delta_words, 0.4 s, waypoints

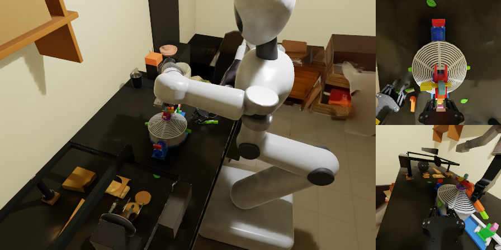R 33 874 947, -74 17 -66, -68 -17 72, 25. L -90 847 1013, 1 100 6, -96 0 27, 29. Camera 976, 0 69 72, 100 0 0

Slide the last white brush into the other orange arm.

R right 5 down 2 away 5 tipaway 6 ccw 7 tipleft 2 open 10 L left 1 up 32 near 1 tipright 1 open 1
